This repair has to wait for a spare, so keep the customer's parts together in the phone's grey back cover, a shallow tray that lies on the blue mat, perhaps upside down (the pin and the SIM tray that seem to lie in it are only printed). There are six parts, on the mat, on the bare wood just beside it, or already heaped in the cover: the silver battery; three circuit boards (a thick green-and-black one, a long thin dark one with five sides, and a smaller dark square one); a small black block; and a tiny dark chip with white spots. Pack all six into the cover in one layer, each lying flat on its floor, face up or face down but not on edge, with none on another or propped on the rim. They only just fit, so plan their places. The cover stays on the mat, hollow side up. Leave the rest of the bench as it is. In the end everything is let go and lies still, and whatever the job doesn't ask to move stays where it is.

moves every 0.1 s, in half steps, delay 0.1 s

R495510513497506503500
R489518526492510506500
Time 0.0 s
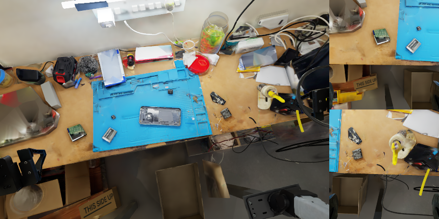C571 R592606294489590543598502522098 L419605258490588547598499522098

R476544554485522511500
R461564573478532515500
R449584582473542516490
R442594583471552516490
R436600577472558514495
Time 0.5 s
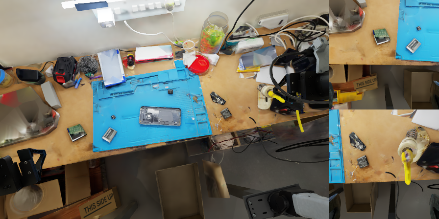C571 R584621309487595530599512506089 L419605258490588547598499522098

R431602569474562512500
R427604560477564509500
R425604553478564507500
R424606541481564503500
R425606537484562500500
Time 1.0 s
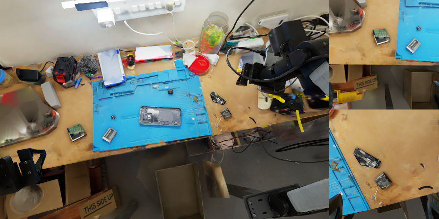C571 R569644320489598516595515474089 L419605258490588547598499522098

R432596526486558497500
R442592519487554495500
R457576516491544494500
R466564514493536494500
R478548513495526495500
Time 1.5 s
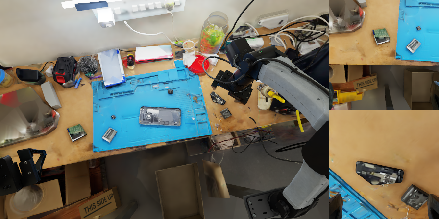C571 R557666322495600505584507446089 L419605258490588547598499522098

R487538511498518493500
R492516517503510495500
R491502518507506498500
R493494519507504498500
R494494515507504498500
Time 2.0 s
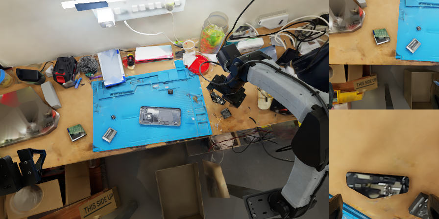C571 R556673321497600500579502439089 L419605258490588547598499522098

R494494515507502498500
R494494515507502498500
R493494513
R496496509
R499498506
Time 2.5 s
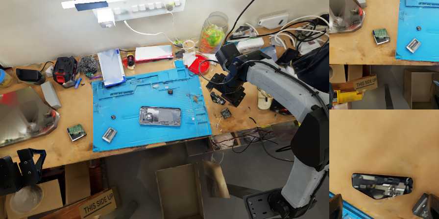C571 R555672323498600503579503439089 L419605258490588547598499522098

hold
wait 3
R498502501
R497504503
R497510503
R498516501498498500500
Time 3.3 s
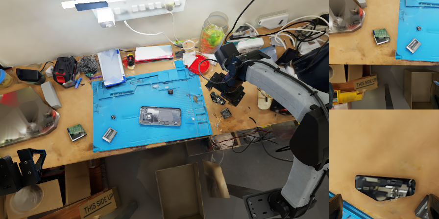C571 R555673324499600503579503438089 L419605258490588547598499522098

R500520498
R500520498496498499500
R501518496
R501522494494498499500
R501520496
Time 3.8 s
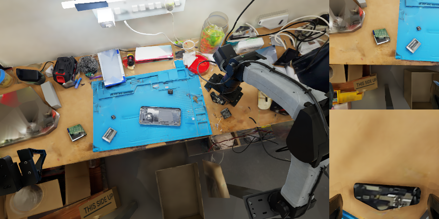C571 R554676324499600502579502438089 L419605258490588547598499522098

R501516496
R500508498
R501504496
R501504496
R501504496
R501504496
R501504496
R501504496
R501504496
R501502494
R501502494
R501502494
R501502496
R501502496
R501502496
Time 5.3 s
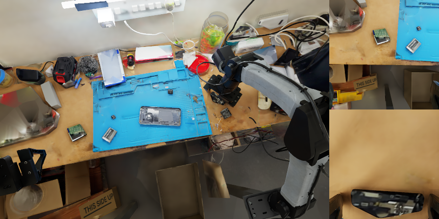C571 R554678324500600501579501439089 L419605258490588547598499522098

R501502496
R501502496
R501502496
R501502496
R501502496
R501502496
R501502496
R501502496
R501502496
R501502496498502500476
R501502496498502500476
R498502500498502501488
R498502500500502502494
R498502500500502502494
